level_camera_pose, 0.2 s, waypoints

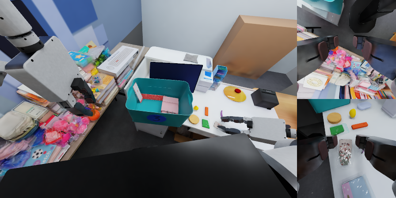R 549 701 271, -58 68 44, 62 2 78, 72. L -279 399 233, -1 100 0, 9 0 -100, 60. Base. Head -8 54. Camera 745, 0 81 58, 100 0 0
R637675318442568544562502578072 L430600308499600500509500400060 B500500500 E500500

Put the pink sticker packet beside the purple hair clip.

R638666317442568544562502578071 L430600308499600501509501400060
